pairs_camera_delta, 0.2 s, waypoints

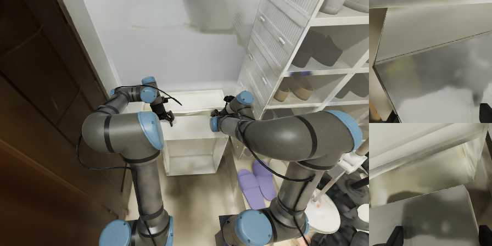R 222 -15 1105, -24 34 91, 94 30 13, 88. L -121 27 1074, 26 83 49, 95 -13 -29, 88. Camera 1190, -2 -63 -78

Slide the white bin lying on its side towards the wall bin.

R: position x=-4 y=+2 z=+2 rotation rx=+0.0 ry=-0.6 rz=+0.0 grip=-1 | L: position x=+4 y=+3 z=+3 rotation rx=+0.1 ry=+0.3 rz=-0.2
